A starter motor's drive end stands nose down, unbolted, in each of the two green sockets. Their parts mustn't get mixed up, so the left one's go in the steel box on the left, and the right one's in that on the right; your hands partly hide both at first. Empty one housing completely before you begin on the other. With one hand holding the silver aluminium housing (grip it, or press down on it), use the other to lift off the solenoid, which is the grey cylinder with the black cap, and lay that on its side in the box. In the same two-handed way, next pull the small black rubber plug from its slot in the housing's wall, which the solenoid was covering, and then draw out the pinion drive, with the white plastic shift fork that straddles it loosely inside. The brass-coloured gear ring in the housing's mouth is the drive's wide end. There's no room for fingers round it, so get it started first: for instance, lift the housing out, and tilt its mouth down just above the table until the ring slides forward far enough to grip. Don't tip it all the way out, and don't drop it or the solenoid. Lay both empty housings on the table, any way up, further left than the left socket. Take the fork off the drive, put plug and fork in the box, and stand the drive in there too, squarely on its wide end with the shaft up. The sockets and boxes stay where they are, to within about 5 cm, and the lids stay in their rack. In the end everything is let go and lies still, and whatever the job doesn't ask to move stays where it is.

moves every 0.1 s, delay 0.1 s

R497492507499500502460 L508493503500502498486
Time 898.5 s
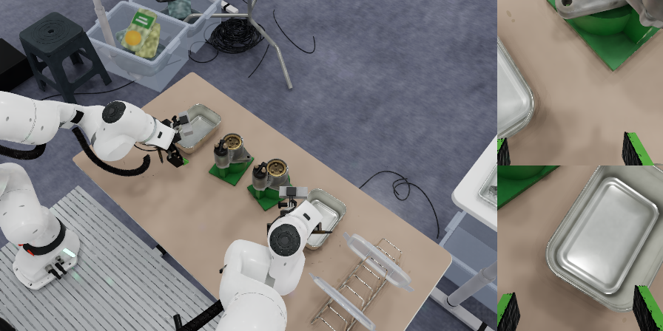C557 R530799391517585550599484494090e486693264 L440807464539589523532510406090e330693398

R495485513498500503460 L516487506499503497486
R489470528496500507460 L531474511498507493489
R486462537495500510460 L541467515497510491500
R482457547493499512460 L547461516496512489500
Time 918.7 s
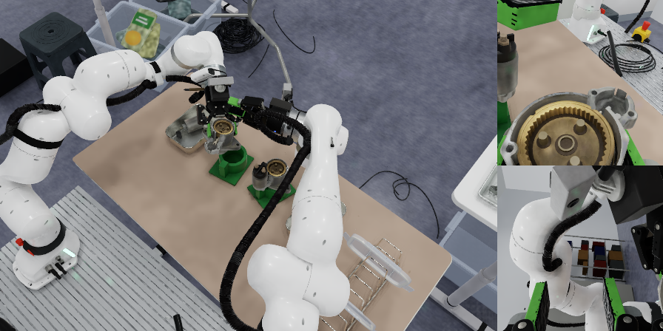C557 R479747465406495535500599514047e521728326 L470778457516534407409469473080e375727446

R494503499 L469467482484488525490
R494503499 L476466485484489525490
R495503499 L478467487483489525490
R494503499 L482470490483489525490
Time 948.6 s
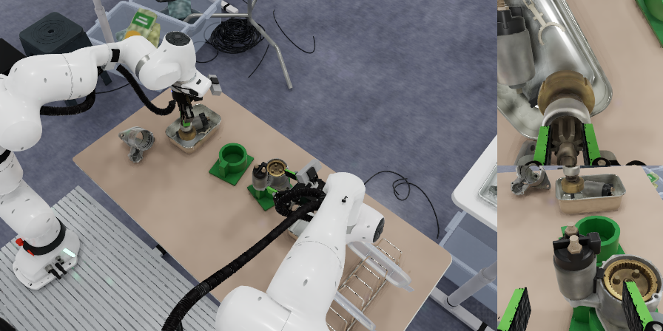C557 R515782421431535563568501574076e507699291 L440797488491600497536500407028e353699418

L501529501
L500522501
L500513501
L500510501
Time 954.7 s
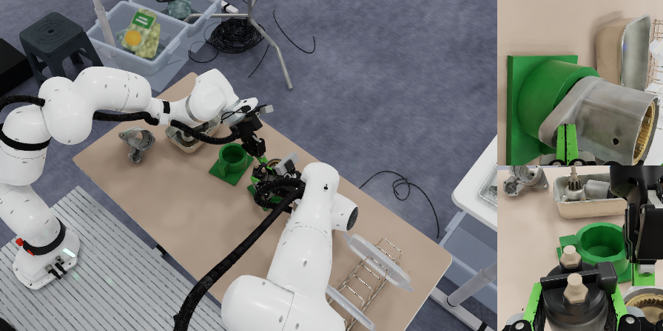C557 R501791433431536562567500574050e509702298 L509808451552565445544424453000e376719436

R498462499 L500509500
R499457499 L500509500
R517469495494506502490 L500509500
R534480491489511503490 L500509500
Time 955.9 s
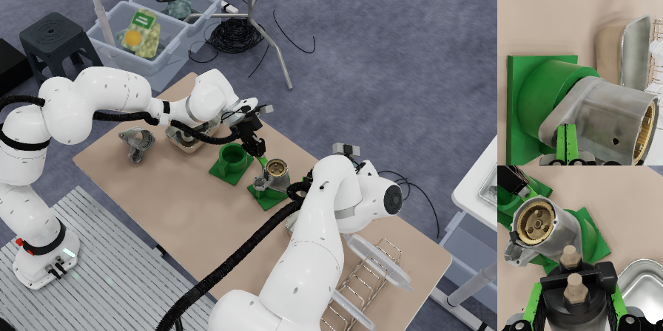C557 R543782420462574556591539511050e505698289 L509808451552565445544424453000e376719436

R527511493475521504490 L500509500
R524512494475520504490 L500509500
R518513496475520503490 L500509500
R515514497475520503490 L500509500
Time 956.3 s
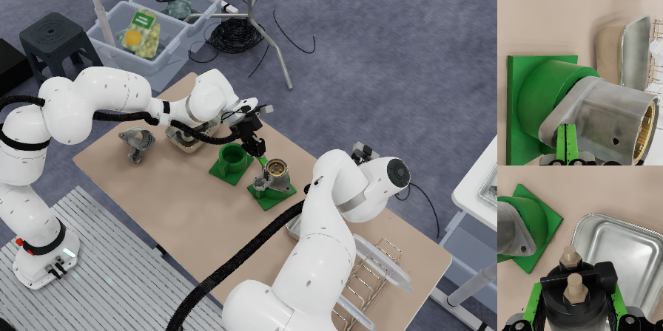C557 R556790415472591532584539462050e511702296 L509808451552565445544424453000e376719436

R507514498475520503490 L500509500
R504514498475520504490 L500509500
R499516500475520503490 L500509500
R494517501475520503490 L500509500
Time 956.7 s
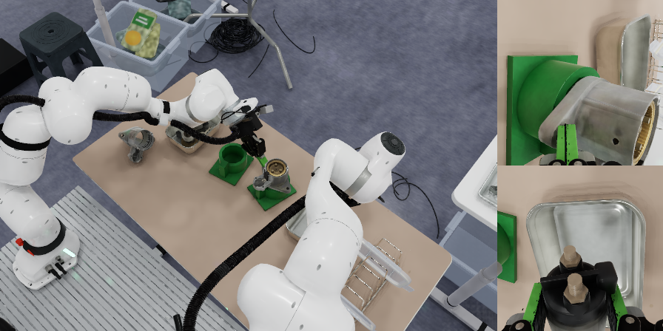C557 R557797414474596508568524430050e516709306 L509808451552565445544424453000e376719436

R490520503478518503490 L500509500
R489521503481516503490 L500509500
R493528502489510502490 L500509500
R496534502495504501490 L500509500
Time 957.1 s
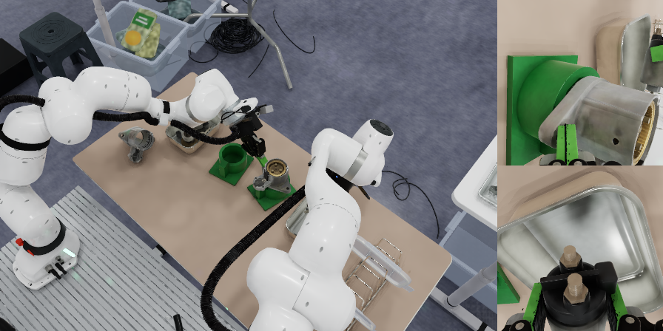C557 R552810414469594484546501411050e521720319 L509808451552565445544424453000e376719436

R499532501 L500509500
R500526500 L500509500
R500514501 L500509500
R500508500 L500509500
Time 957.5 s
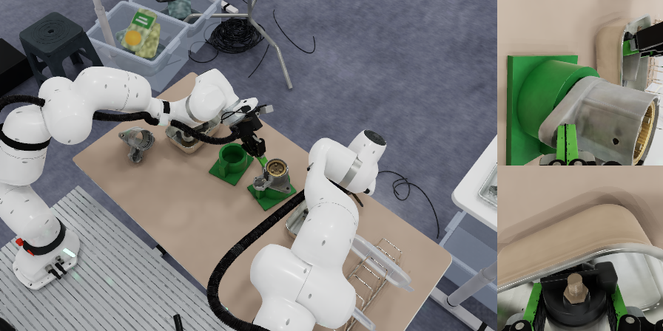C557 R552822414468593484545500410050e522725322 L509808451552565445544424453000e376719436

R500504500 L500509500
R500503501 L500509500
L500509500
L500509500
L500509500
L500509500
L500509500
L500509500
L500509500
L500509500
R500501501500500500514 L500509500
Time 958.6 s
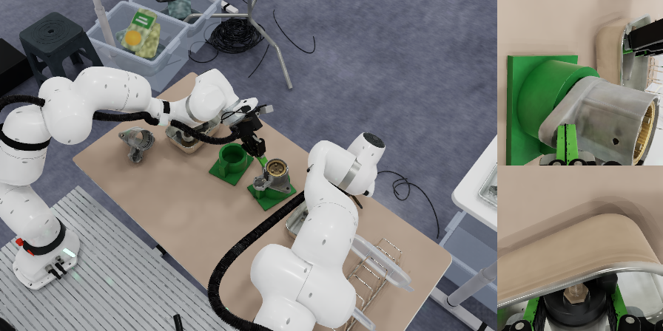C557 R552824414468593484545500411050e522725322 L509808451552565445544424453000e376719436

R500501501500500500511 L500509500
R500490501500500500511 L500509500
R500478500500500500506 L500509500
R498458499 L500509500
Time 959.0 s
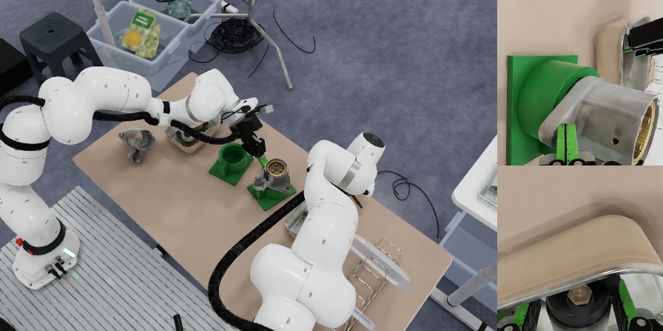C557 R552823415469594484545500411061e522725322 L509808451552565445544424453000e376719436

R496449499 L500509500
R480451506501499497473 L500509500
R465457513503498495473 L500509500
R447464518504497492475 L500509500
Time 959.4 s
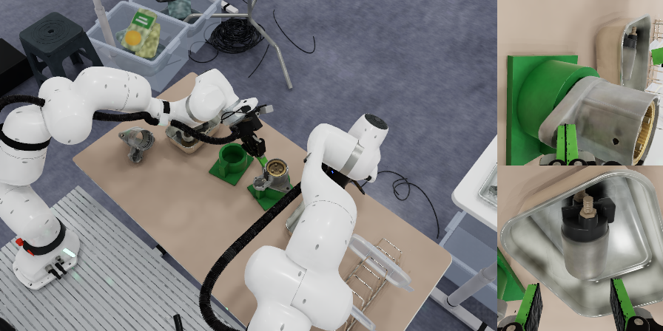C557 R548803417471595486546501411054e518719319 L509808451552565445544424453000e376719436

R445467519505497490485 L500509500
R445475520506497489494 L500509500
R443479522506496488500 L500509500
R450490520506496489500 L500509500
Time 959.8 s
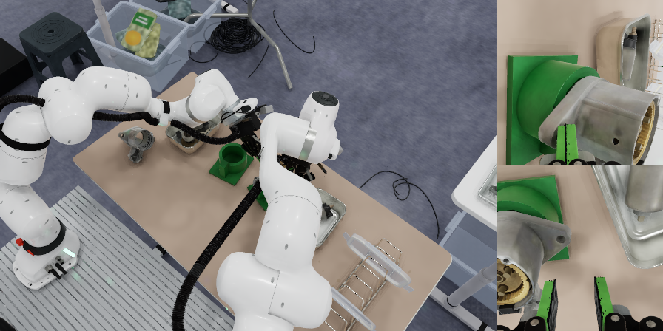C557 R524790426486599493551501414034e506711316 L509808451552565445544424453000e376719436

R457496517505497490500 L500509500
R475502510504498493500 L500509500
R484502507503498494500 L500509500
R495500502501499497500 L500509500
